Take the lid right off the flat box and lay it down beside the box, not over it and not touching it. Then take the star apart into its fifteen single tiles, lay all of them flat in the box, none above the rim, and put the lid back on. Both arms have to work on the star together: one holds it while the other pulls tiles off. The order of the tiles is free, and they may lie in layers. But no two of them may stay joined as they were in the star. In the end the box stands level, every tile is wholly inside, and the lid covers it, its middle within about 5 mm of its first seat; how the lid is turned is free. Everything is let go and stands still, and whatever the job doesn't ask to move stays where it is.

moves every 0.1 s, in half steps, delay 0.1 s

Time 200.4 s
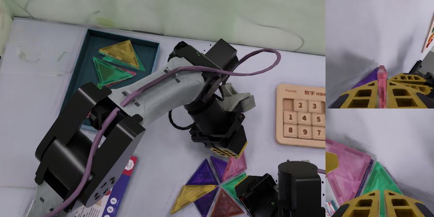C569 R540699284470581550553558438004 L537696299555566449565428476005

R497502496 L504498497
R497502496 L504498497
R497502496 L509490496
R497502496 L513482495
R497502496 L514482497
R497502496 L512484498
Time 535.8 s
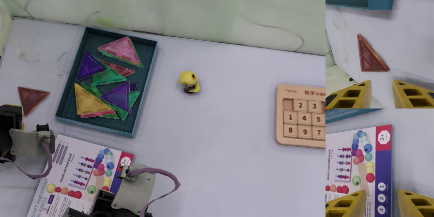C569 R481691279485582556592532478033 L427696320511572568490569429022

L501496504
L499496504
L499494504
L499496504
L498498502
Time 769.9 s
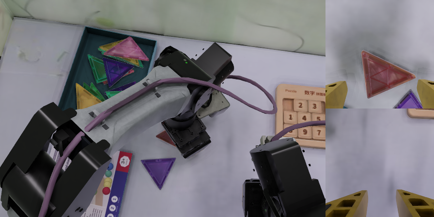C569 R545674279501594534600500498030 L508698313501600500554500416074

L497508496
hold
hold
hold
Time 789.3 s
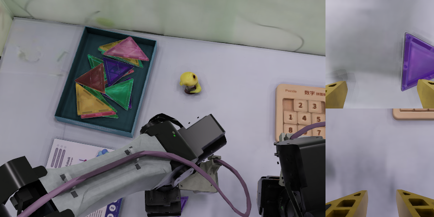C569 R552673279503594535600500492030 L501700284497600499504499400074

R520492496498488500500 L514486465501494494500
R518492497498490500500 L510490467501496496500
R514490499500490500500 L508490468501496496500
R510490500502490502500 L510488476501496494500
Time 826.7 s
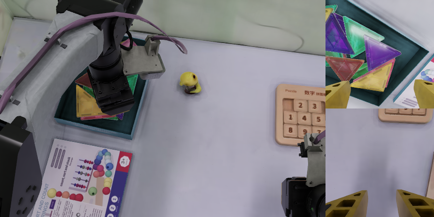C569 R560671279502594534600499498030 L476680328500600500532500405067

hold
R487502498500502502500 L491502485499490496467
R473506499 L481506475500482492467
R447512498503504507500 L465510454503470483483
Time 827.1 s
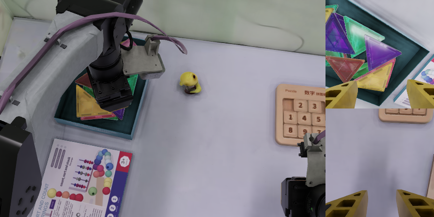C569 R559671279501594534600500498030 L476680328501600501533500405043

R431516499506508509500 L456510443502460477500
R423518501508514511500 L457510447503456475500
R422516505510520510500 L468510459505458473500
R430514508510524510500 L479512465503462475500
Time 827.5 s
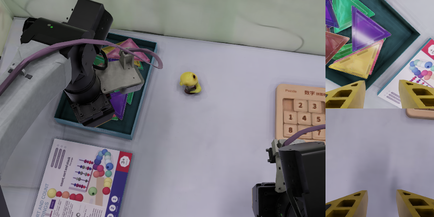C569 R546674277495594535600504503030 L468681319507600503548499412035

R431512511510526510500 L481514465501464475500
R429512514512526510500 L479514465501464475500
R425516513512524510500 L476514462501466475500
R423516513512524512500 L476512460501466475500
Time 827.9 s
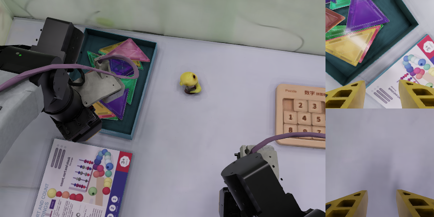C569 R533676277491592538600509500030 L463682312516598508562497421035

R423514515512526512500 L478512461501466475500
R422510517515524513500 L478512461501466475500
R418508518515524513500 L478512461501466475500
R414504521517522515500 L478514459501466475500
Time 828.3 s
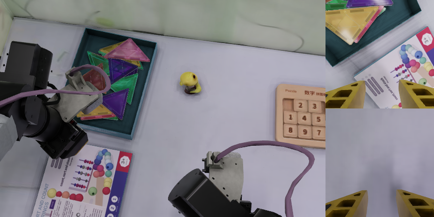C569 R520680275490592539599513495030 L457682306522596514574493433035

R413500523517522515500 L478514459501468475500
R407494526518520519500 L478514459501468475500
R403494527520520519500 L480514459501468473500
R403496523520518519500 L480514459501468473500
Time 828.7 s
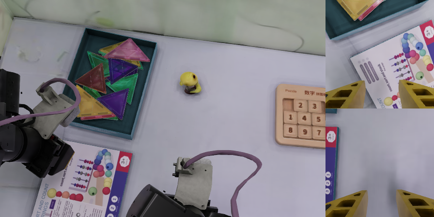C569 R507684275489590542598517491030 L451683299528594521583488446035

R404500521518518519500 L479516457501468473500
R410500522518518517500 L481518457501470473500
R419500522518516517500 L485520456499472474500
R445494521515512513500 L498516468498484478500
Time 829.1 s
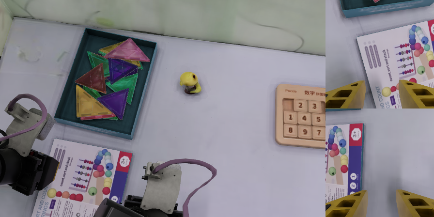C569 R491687275485587547596524486030 L444684292531590531592481465035

R457496519514512511500 L500518469498488478500
R461496518512510510500 L501522471498488478500
R458502514512508508500 L495526466498484478500
R462502514511508506500 L502522469500488480500
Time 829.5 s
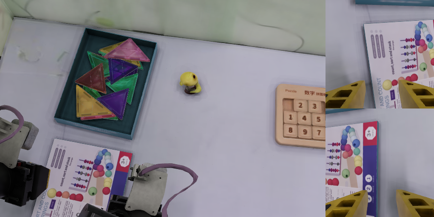C569 R486689276483585549595528484030 L441686289533588534593476473035

R470498514511508506500 L506516476500492482500
R474498515511506506500 L511518482501496484500
R480498514511506504500 L511520486501496484500
R482502514509506504500 L513524485501494484500
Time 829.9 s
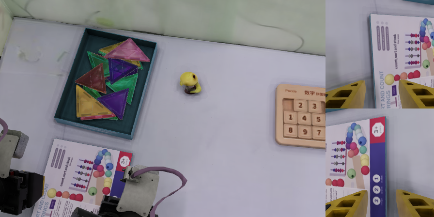C569 R483691276482584551594530483030 L440688286534586537594472479035

R484506511509504502500 L510522490501492484500
R486504511509504502500 L509520494503494485500
R490502510509504502500 L510514498504496489500
R494500509508504500500 L512510500504500489500
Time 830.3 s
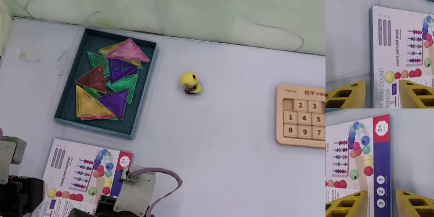C569 R481692277481584551593532483030 L439690285535585538593469483035

R498500509508504498500 L512508500502500489500
R500500508507504497500 L512506500502500489500
R500500508507502497500 L512508498502500491500
R500500508507502497500 L512508498502500491500
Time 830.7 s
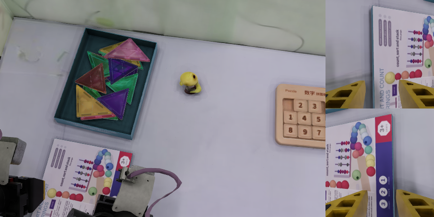C569 R481692277481583552593533482030 L440690285536585539593468483035

R499498506506502499500 L510506498500500492500
R499498504 L506502501
R499496504
hold
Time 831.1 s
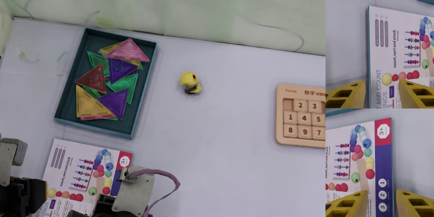C569 R481692277482582554593532482030 L441691285538583540592466483035

hold
hold
hold
R498512502 L500518500
R498524502 L501528504
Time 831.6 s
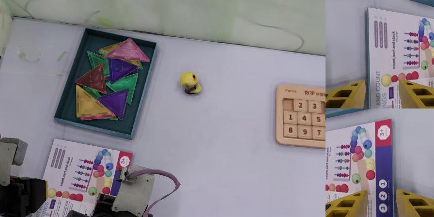C569 R481692278482582555593532482030 L441691285539583540592465482035

R498528502 L501532504
R504532501 L498526509
R510532498 L496520509
R512532498 L496516509
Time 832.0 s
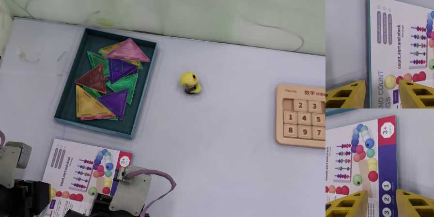C569 R479695278481581555593534483030 L441696284540583538592464483035

R510530498 L497516507
R510530498 L499516506
R510526498 L501512504
R510524498 L503510504
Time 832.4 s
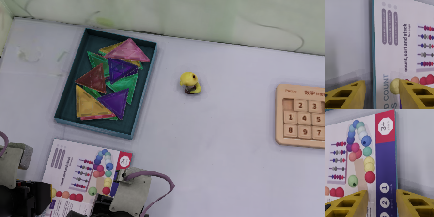C569 R479698278481581555592534483030 L441699285539583539592464483035

R506522499 L507508503
R508518498 L506506501
R509516496 L504504501
R509514496
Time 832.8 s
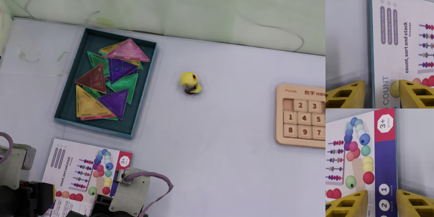C569 R478699279481581556592534483030 L442700285540583540592465482035

R510514498
R510514498
R511514496
R511514496
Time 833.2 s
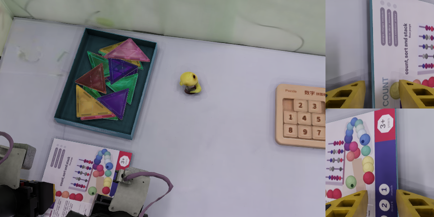C569 R478699279480581556592534483030 L442700285540583540592465482035

R511514494
R511512494
R505514493495498495500 L504502497
R499514494495498495500 L509502496
